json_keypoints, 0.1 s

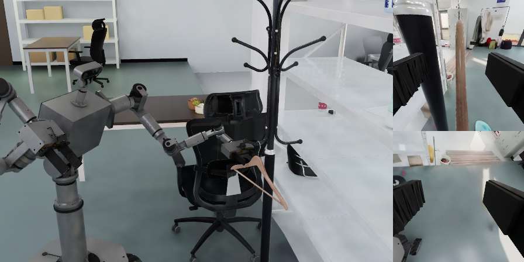R 517 -525 1219, 73 -3 -68, 18 -95 24, 72. L 861 347 933, 74 -66 -11, -67 -75 -1, 72. Base. Camera 1290 -1418 1739, -35 87 -34, 93 37 0
{"right": {"points": [428.8, -521.0, 1300.4, 508.4, -481.3, 1207.7, 525.1, -568.7, 1230.0]}, "left": {"points": [771.5, 426.2, 946.2, 830.0, 312.6, 932.4, 891.2, 381.3, 933.2]}, "base": [0.0, 0.0, 0.000]}

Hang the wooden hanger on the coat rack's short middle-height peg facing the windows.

{"right": {"points": [428.7, -520.8, 1300.3, 508.3, -481.2, 1207.5, 525.0, -568.6, 1229.9]}, "left": {"points": [774.1, 418.4, 921.5, 832.5, 304.9, 907.2, 893.7, 373.6, 907.0]}}
